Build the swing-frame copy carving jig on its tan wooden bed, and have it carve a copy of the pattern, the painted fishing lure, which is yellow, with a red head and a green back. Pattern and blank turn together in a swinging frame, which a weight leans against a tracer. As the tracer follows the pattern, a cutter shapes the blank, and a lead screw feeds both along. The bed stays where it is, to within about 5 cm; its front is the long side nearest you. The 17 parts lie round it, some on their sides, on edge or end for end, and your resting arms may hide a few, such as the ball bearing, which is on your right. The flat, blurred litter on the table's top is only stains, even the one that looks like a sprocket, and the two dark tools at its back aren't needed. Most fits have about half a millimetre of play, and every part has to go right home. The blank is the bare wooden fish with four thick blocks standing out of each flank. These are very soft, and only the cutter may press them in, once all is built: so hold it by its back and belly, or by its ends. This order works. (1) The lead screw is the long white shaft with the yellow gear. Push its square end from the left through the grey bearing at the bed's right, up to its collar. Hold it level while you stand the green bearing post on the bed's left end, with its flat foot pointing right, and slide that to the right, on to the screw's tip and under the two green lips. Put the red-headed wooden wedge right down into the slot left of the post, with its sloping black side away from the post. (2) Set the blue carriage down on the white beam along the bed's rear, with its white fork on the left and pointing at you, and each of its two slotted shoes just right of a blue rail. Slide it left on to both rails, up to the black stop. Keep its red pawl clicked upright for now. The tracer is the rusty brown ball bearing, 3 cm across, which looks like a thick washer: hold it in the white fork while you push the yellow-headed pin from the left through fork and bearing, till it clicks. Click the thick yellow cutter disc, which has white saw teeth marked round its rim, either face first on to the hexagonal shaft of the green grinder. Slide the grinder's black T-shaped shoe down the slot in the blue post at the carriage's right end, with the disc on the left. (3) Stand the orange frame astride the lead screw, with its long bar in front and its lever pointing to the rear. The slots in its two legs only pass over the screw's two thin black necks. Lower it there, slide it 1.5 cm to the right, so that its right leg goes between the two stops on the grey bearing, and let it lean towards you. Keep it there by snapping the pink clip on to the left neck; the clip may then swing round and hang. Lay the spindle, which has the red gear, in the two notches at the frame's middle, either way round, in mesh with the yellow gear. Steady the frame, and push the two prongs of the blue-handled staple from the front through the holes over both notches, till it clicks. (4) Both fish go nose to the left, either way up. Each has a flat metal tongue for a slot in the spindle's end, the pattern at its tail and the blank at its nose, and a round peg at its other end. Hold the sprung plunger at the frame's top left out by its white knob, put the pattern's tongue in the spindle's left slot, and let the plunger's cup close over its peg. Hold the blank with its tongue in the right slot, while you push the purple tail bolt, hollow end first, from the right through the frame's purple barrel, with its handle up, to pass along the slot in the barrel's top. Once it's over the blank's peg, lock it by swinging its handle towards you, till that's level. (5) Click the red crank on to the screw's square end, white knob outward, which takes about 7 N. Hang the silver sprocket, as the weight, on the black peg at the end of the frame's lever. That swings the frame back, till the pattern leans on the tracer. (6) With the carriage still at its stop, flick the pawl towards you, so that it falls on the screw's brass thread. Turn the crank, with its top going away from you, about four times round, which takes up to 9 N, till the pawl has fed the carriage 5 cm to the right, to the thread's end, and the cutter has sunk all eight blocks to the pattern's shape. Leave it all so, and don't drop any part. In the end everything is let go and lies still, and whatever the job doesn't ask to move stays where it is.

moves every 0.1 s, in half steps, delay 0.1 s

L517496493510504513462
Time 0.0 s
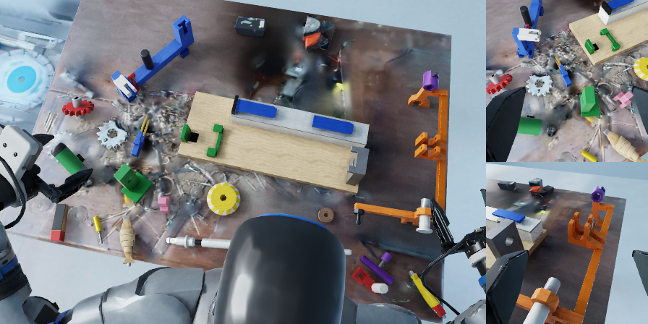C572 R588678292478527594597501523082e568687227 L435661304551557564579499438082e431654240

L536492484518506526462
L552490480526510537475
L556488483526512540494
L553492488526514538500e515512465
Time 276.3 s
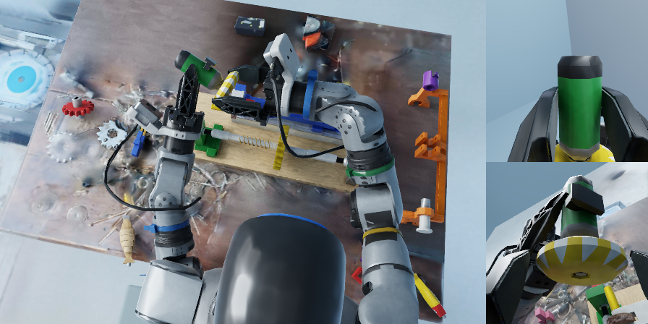C572 R492658331403515521525544586078e552665285 L480654338519448583502416446031e473698261

L492496501
L494498501
hold
hold
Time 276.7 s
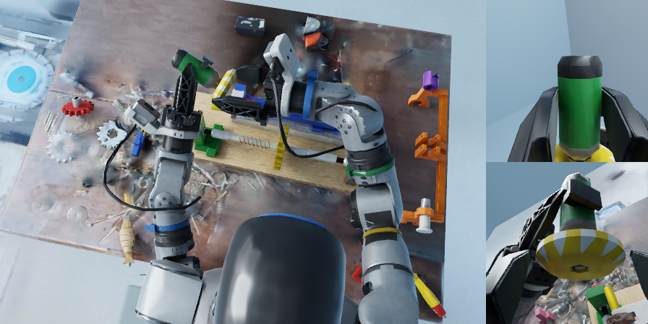C572 R492658331403515521525544586078e552665285 L479653338518447583502416446031e473698261

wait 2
R529496493
R557494487
R566494482506502489500
R554494480513504482500
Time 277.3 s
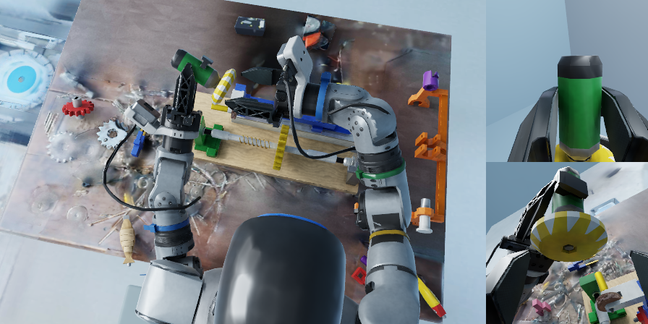C572 R499659331404518523528543586078e556666284 L479653338517447583502416446031e473698261

R537500490520508473500
R526506500523510468500
R522508513527512465500
R523510519529512465500
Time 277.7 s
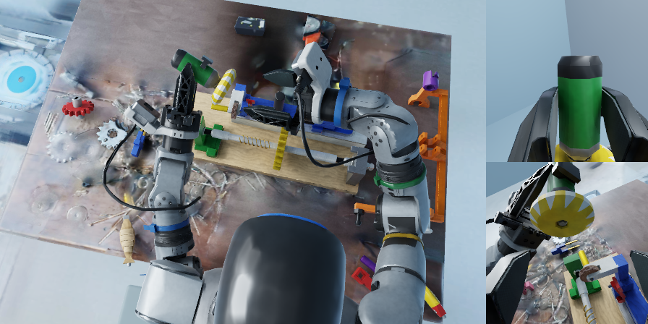C572 R506660329409530529538528588078e562665283 L479653338517447583502416446031e473698261

R522506525531512467500
R522502527533510467500
R523500529535508466500
R525500531536508468500
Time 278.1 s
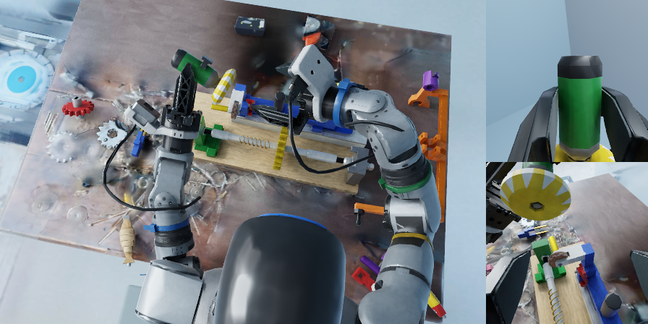C572 R510662333419542541547504588078e564662282 L479653338517447583502416446031e473698261

R523498529536506468486
R523496529538504468486
R520494527538502468491 L501496504504500516490
R520494527538500468500 L503492510511502531490
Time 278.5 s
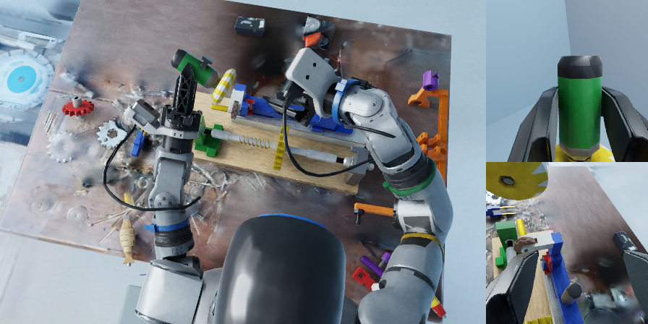C572 R514663337429548552547477585065e567659282 L479653338518447583503416446031e472698261

R520492525538498468500 L506492513515502542490e463488526
R520490525538498468500 L508496515515502544490e466486528
R517490522538496468500 L506496513515500544490
R517490520538494468500 L506496511515500544490
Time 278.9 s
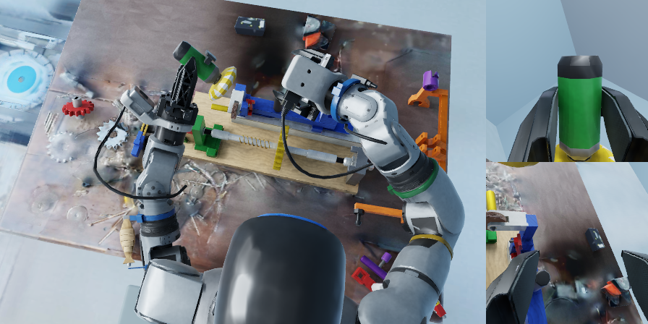C572 R517663340438550561539452579065e570657281 L480651340532446578520424438031e466696265

R517490520536492468500 L508498511517498542490
R517488518535490466500 L509498509517496542490
R515488516535488466500 L515500508519494542490
R517490516533490465500 L517500505519494544490
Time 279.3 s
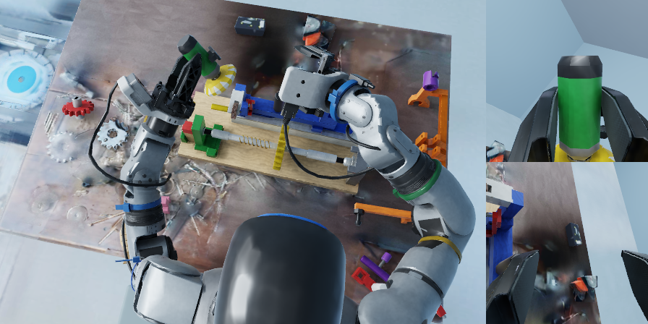C572 R520663343444549567522431569065e572655280 L482650342546448572539438431031e460693269

R516492514531488465500 L519500503521492541490
R516492512527488467500 L516500500520490537490
R514492510521492477500 L514500500516492526490
R509490509516494483500 L510498498513492520490
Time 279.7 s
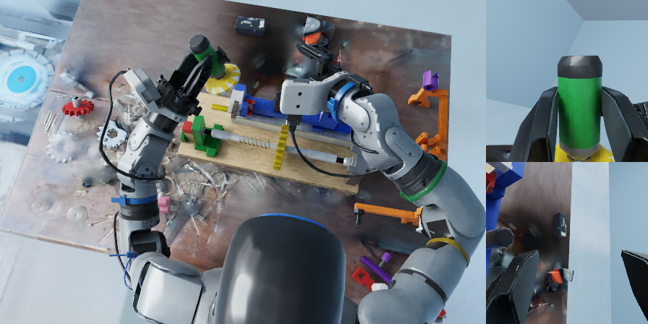C572 R522664344448549570502419558065e574653279 L486651342555452568553456427030e458691270

R511490508514496488500 L508496497513494516490
R513488508514496486500 L508496497513492516490
R511488508514496486500 L508496497514494514490
R511488508514496486500 L510496497514494514490
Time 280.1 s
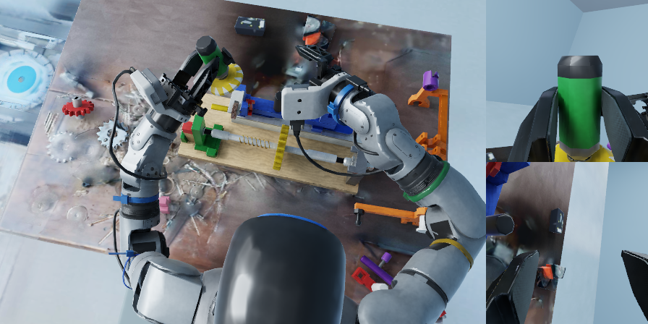C572 R522664344449549570491416553065e575652278 L488651342558454567558466426030e457691271

R509488509511498490500 L504496497510494511490
R509486509508500497500 L500496500505494507490
R507486509 L496494499
R507486509 L494494499
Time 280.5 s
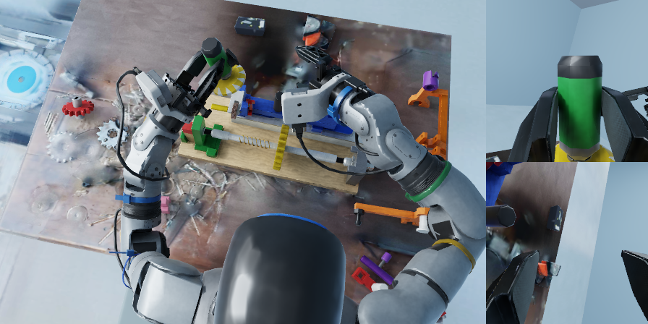C572 R523665344450550571485414550065e575652278 L489651341560454566561473426030e457691271

R509486509 L494494501
R507486509 L494496501
R507486509 L494498501
R507486509 L494496501
R507486509 L494496501
R507486509 L494496501
R507486509 L494496501
R507486509 L494496501
R507486509 L494496501
R507486509 L496498501
